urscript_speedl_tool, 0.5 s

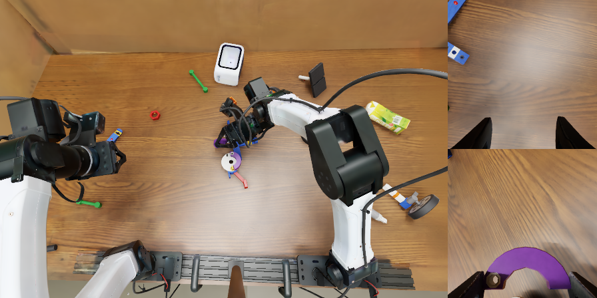R -34 695 314, -73 67 -15, 48 65 59, 61. L -286 523 194, 6 93 36, 99 -11 11, 44. Camera 748, -4 92 38, 100 5 0

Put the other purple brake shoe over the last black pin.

speedl(in_tool([-0.008, 0.025, -0.118, 0.23, 0.10, 1.23]), a=5) # right
rq_move(151) # right
speedl(in_tool([0.059, 0.200, 0.116, -0.73, -0.06, 0.22]), a=5) # left
rq_move(145) # left
